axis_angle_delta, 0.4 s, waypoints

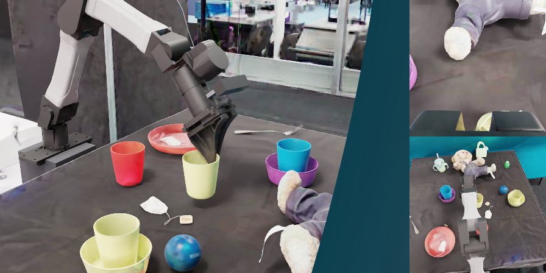R 495 -17 90, 63 -11 -77, -3 -99 12, 5. Camera 1081 -919 568, -52 77 -37, 83 56 0

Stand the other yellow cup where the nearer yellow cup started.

position: -7.7 -14.4 2.3; rotation: -0.04 -0.19 -0.98 19.2; gripper: 0.0
